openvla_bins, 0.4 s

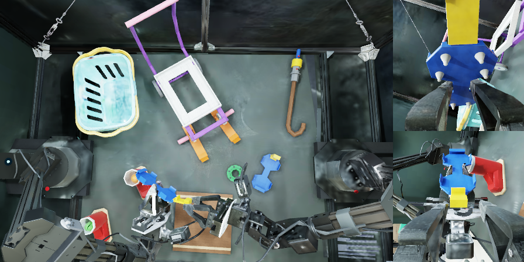R -14 192 654, -91 -28 32, 34 -6 94, 39. L -109 153 678, 19 -98 -10, 34 -3 94, 18. Camera 866, -1 -15 -99

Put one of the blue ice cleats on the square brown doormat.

128 128 128 128 128 128 171 128 128 128 128 128 128 0
